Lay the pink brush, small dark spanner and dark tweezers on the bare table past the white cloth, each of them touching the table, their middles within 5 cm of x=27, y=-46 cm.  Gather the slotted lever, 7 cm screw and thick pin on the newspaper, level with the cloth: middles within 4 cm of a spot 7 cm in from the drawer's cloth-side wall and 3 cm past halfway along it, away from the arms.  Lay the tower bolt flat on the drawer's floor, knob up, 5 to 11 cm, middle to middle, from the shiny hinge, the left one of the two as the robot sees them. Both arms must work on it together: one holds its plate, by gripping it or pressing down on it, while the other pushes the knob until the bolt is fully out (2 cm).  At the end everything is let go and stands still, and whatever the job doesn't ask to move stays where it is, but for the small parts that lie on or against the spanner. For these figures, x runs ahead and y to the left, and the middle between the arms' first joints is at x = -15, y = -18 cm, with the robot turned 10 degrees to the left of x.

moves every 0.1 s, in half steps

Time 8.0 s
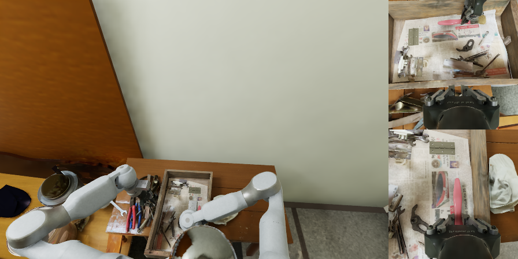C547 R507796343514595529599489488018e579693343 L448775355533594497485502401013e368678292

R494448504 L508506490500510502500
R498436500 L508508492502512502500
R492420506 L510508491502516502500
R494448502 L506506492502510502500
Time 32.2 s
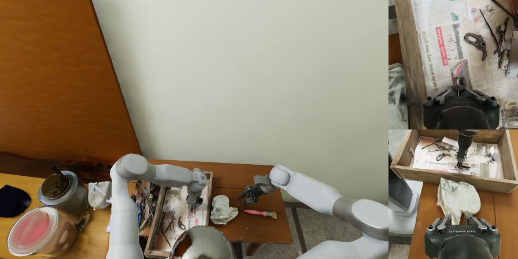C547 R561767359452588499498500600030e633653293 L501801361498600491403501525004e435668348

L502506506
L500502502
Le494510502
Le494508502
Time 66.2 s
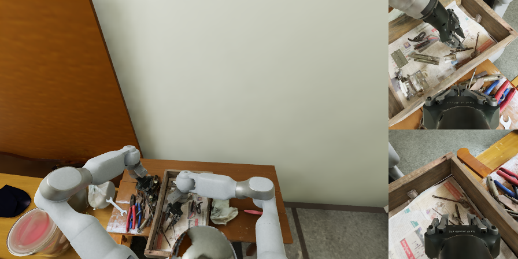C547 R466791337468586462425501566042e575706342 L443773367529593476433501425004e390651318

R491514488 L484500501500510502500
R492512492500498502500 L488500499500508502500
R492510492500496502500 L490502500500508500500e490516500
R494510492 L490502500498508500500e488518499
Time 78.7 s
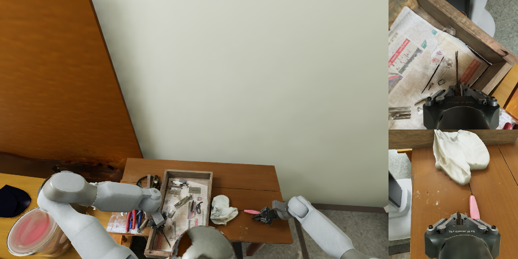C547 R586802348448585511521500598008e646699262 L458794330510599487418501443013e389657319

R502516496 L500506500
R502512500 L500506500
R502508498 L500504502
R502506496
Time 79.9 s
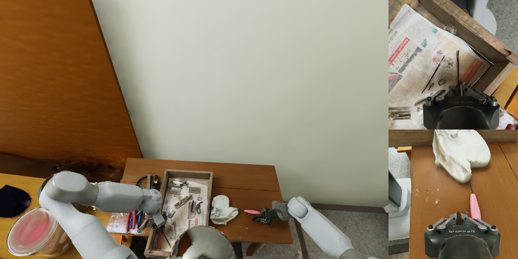C547 R586803348448585511521500598012e646699263 L458796329510599488418501443013e390658321

R500500498500500500505 L513514473500500502500
L511512479
L509512484
L504512490
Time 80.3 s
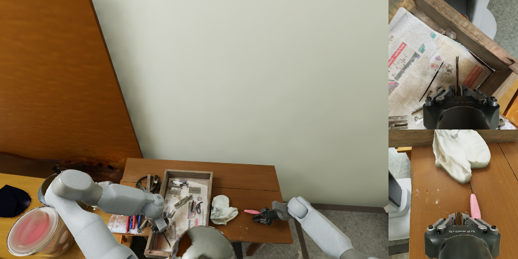C547 R586803348448585511521500598015e646699263 L460799326509599488418500443013e392659324

L502512496
L500512500
L500512500
L500510498
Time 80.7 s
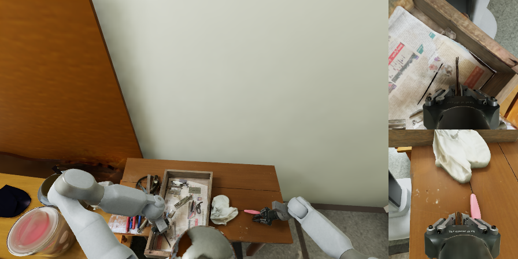C547 R586803348448585511521500598015e646699262 L460801325509599488418500443013e393661325

L500506500
hold
hold
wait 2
L500502500500498498500
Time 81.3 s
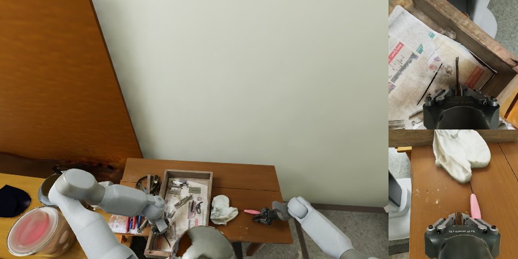C547 R586803348448585511521500598015e646699262 L460802325509599488418500443013e393661326

L500504500
L498504498
hold
hold
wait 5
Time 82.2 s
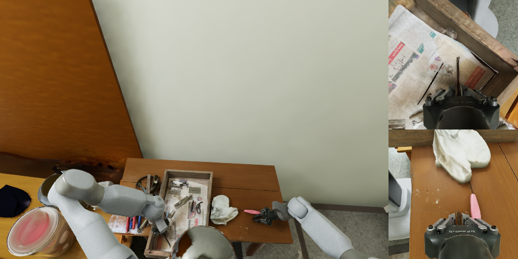C547 R586803348448585511521500598015e646699262 L461802326510599488418501442013e392661325

L498502498498500500486
L498502498498500500486
L498502496498500502493
L498502496
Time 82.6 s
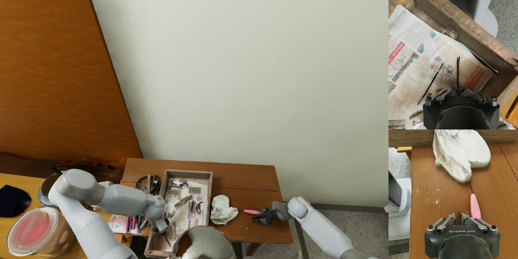C547 R586803348448585511521500598015e646699262 L461802326510599488418501443004e393661326

L498502496
L498502498
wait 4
R502492500 L506472498498494498496
R504482500 L516444499496490494496
R502484502 L518454505500494494496
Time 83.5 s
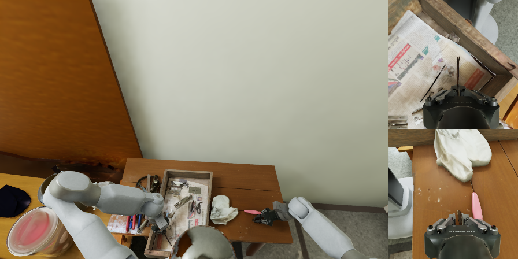C547 R587803347449585510521501598015e646698262 L462797326512598487421501439004e390659322

R498480508502498502500 L524456505500494494496
R498478510 L532442502496490492496
R499474512504498500500 L538430510498490490496
R500480510 L524456505498496494496
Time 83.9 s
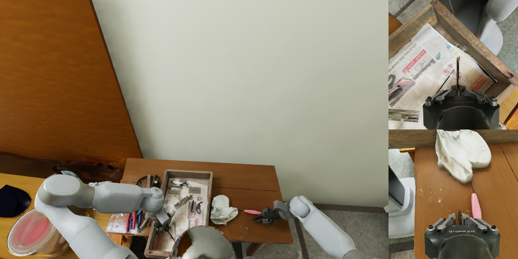C547 R588800347449585509520501598015e646698261 L467787326517598486425503434004e387656317

R500480510 L536466506498494494496
R500478510 L552462507496488494496
R502474510502498500500 L561456515498488492496
R500478510 L537474512500494494496
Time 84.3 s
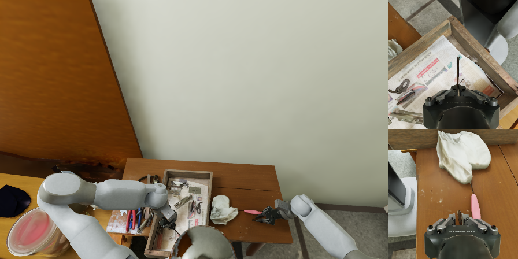C547 R588798346449586508519502598015e646697261 L477779327523596485430505429004e389655319

R501478512 L541486512500494494496
R505474510 L562488511496490494496
R509470510504498500500 L573486514496490492496
R505476510 L545492512500494494496e515514521
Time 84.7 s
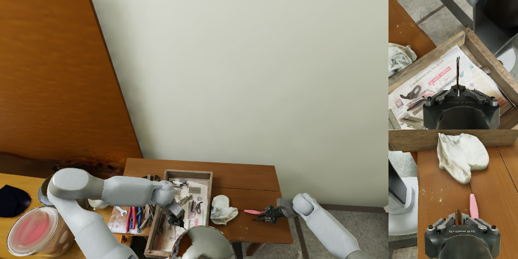C547 R590795347450586508519501598015e647696260 L488777329528595485435507424004e394656324

R504476510 L546498510500494496496e517516523
R504474508504496502500 L562498511496490494496
R507468510 L575498514496490492496
R505478512 L545498512500494496496
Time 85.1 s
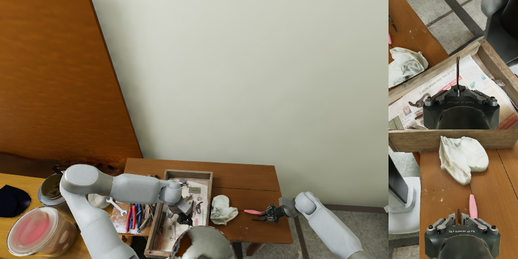C547 R592791346449586508517501599015e647694259 L499777331532593485440508420004e399659330

R507478512 L546498510498494496496
R509476510502498500500 L564498511496490494496
R513472513 L575498514498490492496
R509480512 L548498510500494494496e533494520
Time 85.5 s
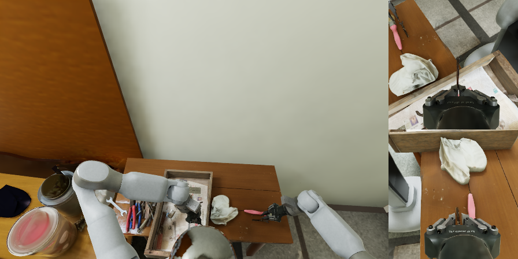C547 R594788347450586507516501599015e647694258 L511777332537592485445509417004e406661336

R511482511 L546498510498494494496e537492518
R513478511502498500500 L559498513498492494496
R519476513 L573498514498490494496
R511482515 L548498510498494496496
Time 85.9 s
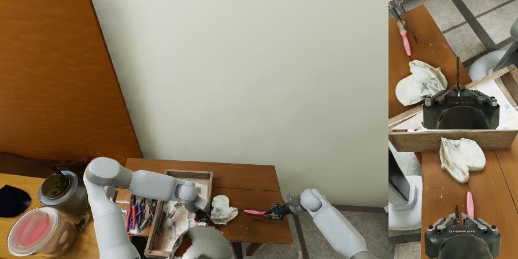C547 R596786347450586506516502599015e647693258 L521777334541590486450509414004e413662340

R513482513504498500500 L549496512498494494496
R515478511 L564496511496490492496e547498518
R519476513 L576498512496490492496e559494521
R511482513 L543498514500494496496
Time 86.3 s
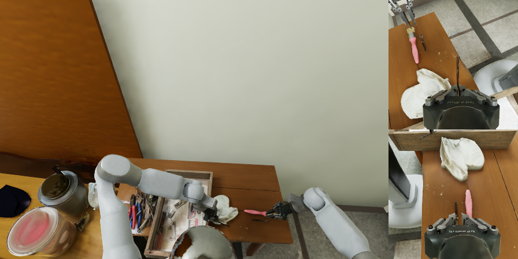C547 R599784347450586506515501599015e647693258 L533777335545588486456509411004e422662344

R511482513504498502500 L545498512500494496496
R515480511 L564498511496490494496
R519478513502498500500 L578496512496490492496e555508517
R511484513 L547496512498494496496e540492508
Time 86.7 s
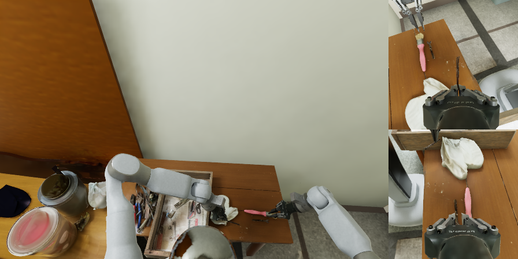C547 R603782347450586505514502599015e647692258 L546777337550586487462509408004e430665347

R511484515 L545496512500494496496
R513482511 L561498517498490494496
R519480513504498500500 L576498512496490492496
R513484513 L548496510498492494496
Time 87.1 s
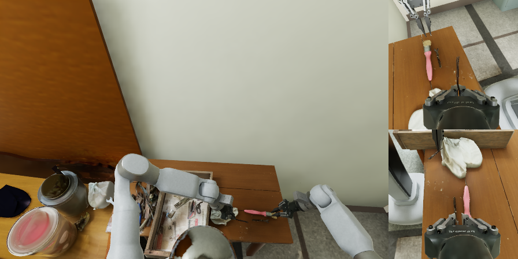C547 R606780348450586505513502599015e647692258 L557777339554584489467509406004e438668349

R513484513 L548498510498492494496e532508506
R515482511504498500500 L564502511496490494496e544516508
R519478511 L575506514496490492496
R513482511 L547502512498492494496
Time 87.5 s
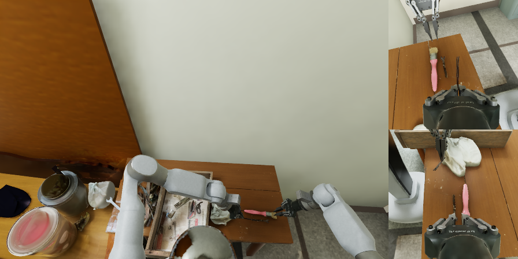C547 R609778348450587505512501599015e647692258 L568778341558581491474508404004e446673350

R511484513504498500500 L544514510498492494496
R511486511 L556526511498492494496
R513484513 L564536509496490494496
R507486510 L541518512498492496496
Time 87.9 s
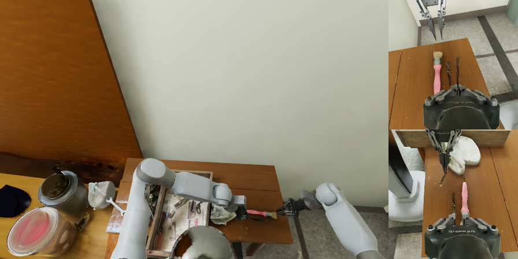C547 R612777348451587505512501599015e647692258 L578784342561579493479507402004e453680351

R505486512 L528530509
R507486510502498500500 L530544507
R507486512 L526552503
R505486512 L522540509
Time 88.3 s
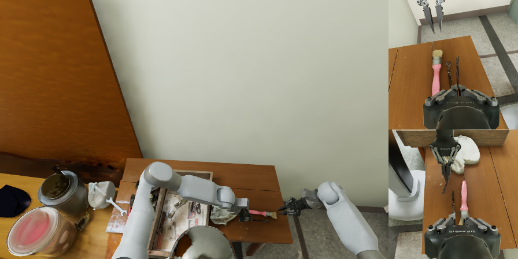C547 R614776348451587504512502599015e647692258 L583792343561579493480507402004e458686351

R502488510 L514520509
R504488510 L510516504
R504488510 L508520502
R504488510504498502500 L506522500
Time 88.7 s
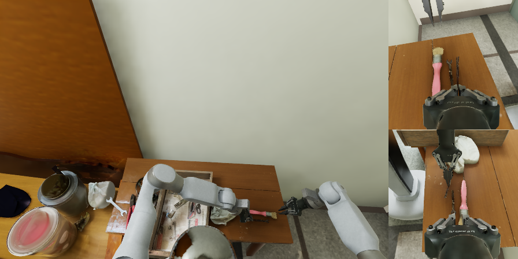C547 R615775348451587504512502599015e647692258 L585796344561579494480507402004e460689351

R504490510 L506516502
R502490510 L506512502
R500488510 L504512500
R500488510 L504510500
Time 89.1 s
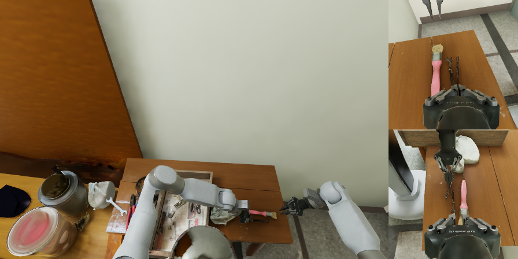C547 R616775348450587504511502599015e647692258 L585800344561579494481507402004e461692351

R500490510 L506508500
R500490510 L506508500
R500490510 L502508500
R498490510 L500506500
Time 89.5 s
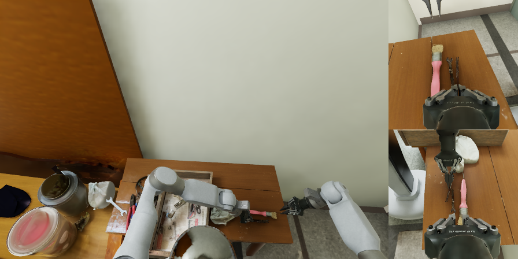C547 R616775348451587504511502599015e647692258 L586801344561579494481507402004e461694350

R496490510
R496490510
R498494508
R498498504
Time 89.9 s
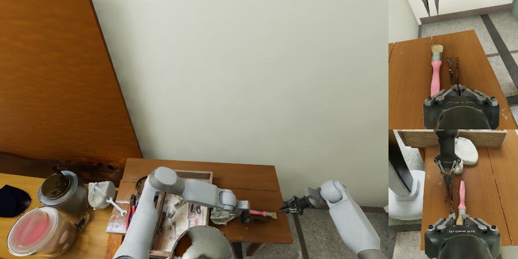C547 R616774349450587505511500599015e647692258 L586801344561579494481507402004e462694350

hold
hold
hold
L498500500500500500514
L498500500500500500508
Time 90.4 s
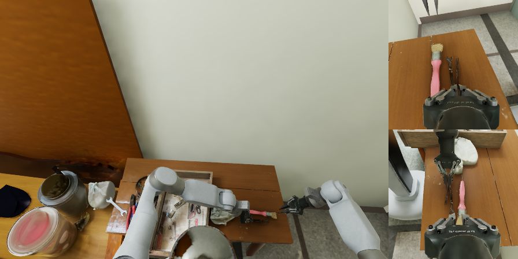C547 R616774350450586505511500599015e647692259 L586802344561579494481507402009e461694350

L492478502500500498505
L484458501
L476432505
L470420503e464430504
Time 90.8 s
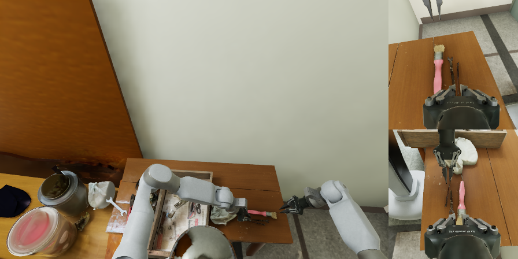C547 R616774350450586505511500599015e647692259 L581794345561579494481507402012e456689351

L474426503e470434503
L478442499
L490468496
L502482496
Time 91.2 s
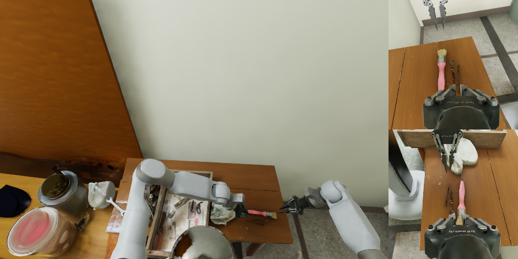C547 R616774350450586505511500599015e647692259 L577785346561579494481508402012e451680351

L502492496
L502492498
L504492498
L504492500
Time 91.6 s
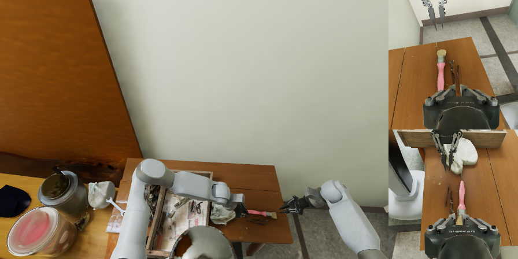C547 R616774350450586505511500599015e647692259 L577785346561579494481507402012e451680351

L502494500
hold
hold
hold
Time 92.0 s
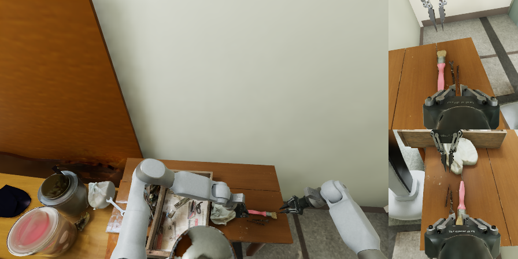C547 R616774350450586505511500599015e647692259 L577784345562579494481508402012e451680351

hold
hold
hold
hold
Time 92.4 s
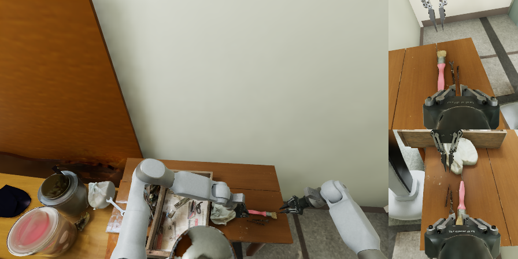C547 R616774350450586505511500599015e647692259 L577784346562578494481508402012e451680351

hold
hold
hold
hold
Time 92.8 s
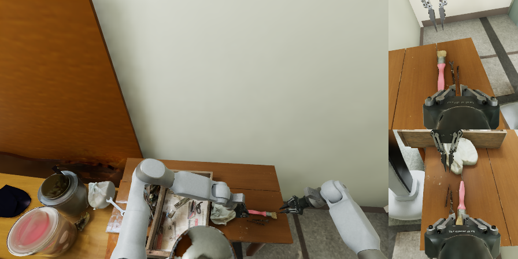C547 R616774350450586505511500599015e647692259 L577784346562578494481508402012e451680351

done
